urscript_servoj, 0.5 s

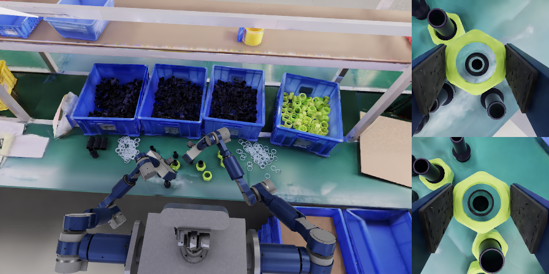R joints -42 114 69 -54 9 83 -17, 526 67 104, 27 31 -91, 76 -64 1, 48. L joints -110 -89 136 -118 -15 107 -10, 435 157 89, 29 -29 -91, -71 -70 0, 47. Camera -110 -19 1246, 55 1 -84, 5 -100 3
servoj([-0.7282, 1.9839, 1.2002, -0.9366, 0.1485, 1.4439, -0.3049]) # right
rq_move(114) # right
servoj([-1.9267, -1.5511, 2.3817, -2.0674, -0.2601, 1.8588, -0.1698]) # left
rq_move(114) # left

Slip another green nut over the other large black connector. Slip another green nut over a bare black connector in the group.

servoj([-0.7444, 1.9869, 1.2030, -0.8985, 0.1397, 1.3991, -0.3137]) # right
rq_move(131) # right
servoj([-1.8694, -1.5269, 2.3909, -2.0369, -0.2284, 1.7763, -0.1430]) # left
rq_move(131) # left
